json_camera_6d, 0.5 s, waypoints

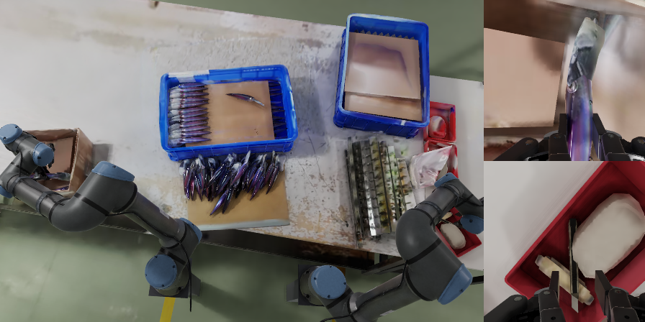R 907 244 1561, -1 38 93, -37 86 -35, 35. L -832 62 1583, -2 52 85, 25 83 -50, 24. Camera 1629, 0 -38 -93
{"right": {"position": [0.907, 0.244, 1.561], "rotation": [0.931, 0.341, -0.133, -0.366, 0.861, -0.353], "gripper": 0.035}, "left": {"position": [-0.832, 0.062, 1.583], "rotation": [0.967, -0.208, 0.148, 0.255, 0.826, -0.502], "gripper": 0.024}}

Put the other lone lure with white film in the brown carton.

{"right": {"position": [0.907, 0.244, 1.560], "rotation": [0.931, 0.341, -0.133, -0.366, 0.861, -0.353], "gripper": 0.035}, "left": {"position": [-0.820, 0.094, 1.644], "rotation": [0.967, -0.210, 0.147, 0.256, 0.824, -0.506], "gripper": 0.000}}
